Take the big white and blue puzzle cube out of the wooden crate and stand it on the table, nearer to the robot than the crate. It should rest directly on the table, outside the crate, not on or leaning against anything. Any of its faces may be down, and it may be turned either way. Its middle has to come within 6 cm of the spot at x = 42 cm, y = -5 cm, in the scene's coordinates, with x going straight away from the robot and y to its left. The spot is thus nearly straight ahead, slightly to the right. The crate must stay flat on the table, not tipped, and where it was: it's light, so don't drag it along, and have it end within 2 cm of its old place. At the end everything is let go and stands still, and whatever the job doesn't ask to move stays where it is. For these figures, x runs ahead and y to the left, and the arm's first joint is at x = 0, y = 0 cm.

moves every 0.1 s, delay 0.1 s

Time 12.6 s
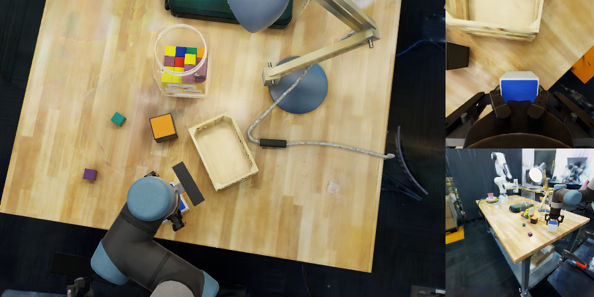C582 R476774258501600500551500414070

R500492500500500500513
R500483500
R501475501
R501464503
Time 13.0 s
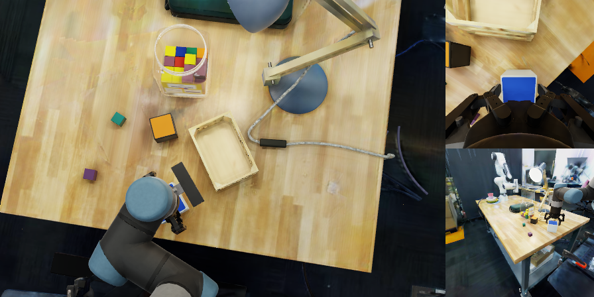C582 R475769257500600500551500414085

R502457504
R503459505
R503465505
R503479506
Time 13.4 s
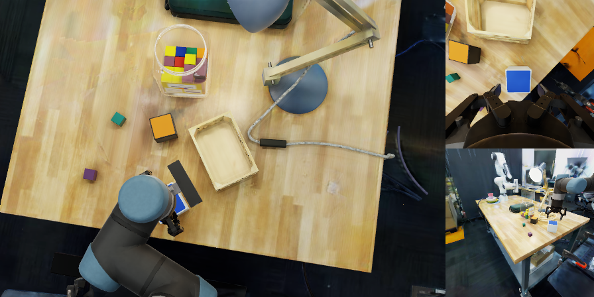C582 R475758256500600499551499414085

R503488505
R503495505
R503495505
R503496505
R503496505
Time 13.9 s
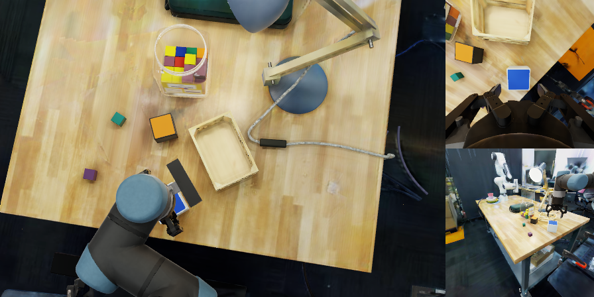C582 R475755257500600500551500414085

R502497504
R501498502
R501499502
hold
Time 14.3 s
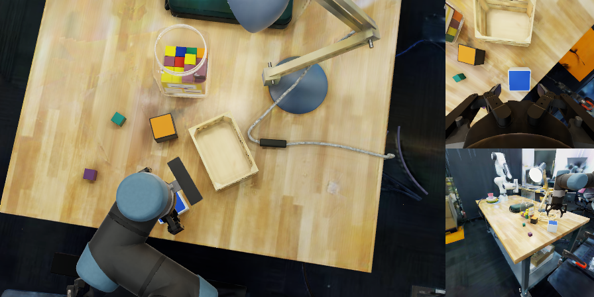C582 R475754258501600500551500414085

hold
hold
hold
hold
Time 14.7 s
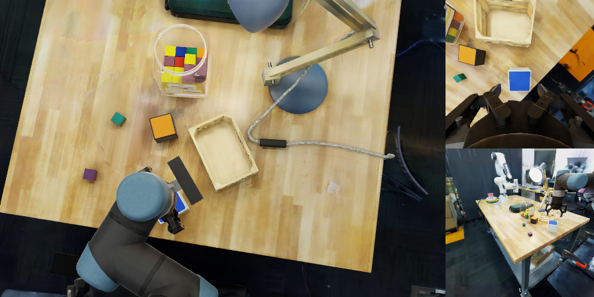C582 R476754258501600500551500414085

hold
hold
hold
hold
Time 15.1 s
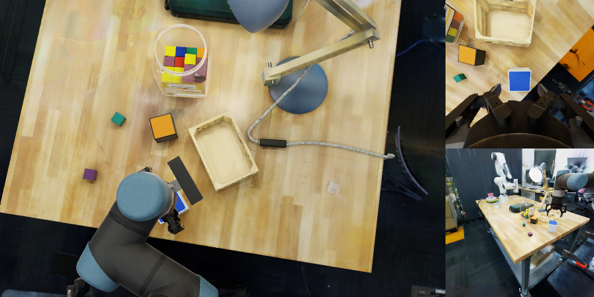C582 R476754258501600500551500414085

hold
hold
hold
hold
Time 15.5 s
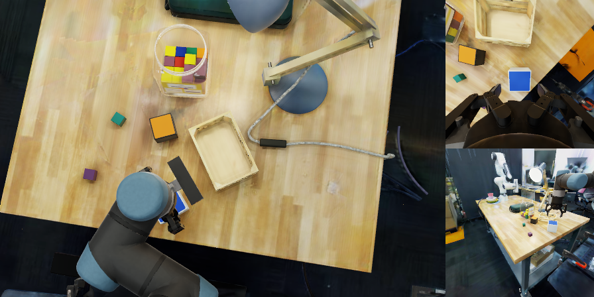C582 R476754258501600500551500414085

done
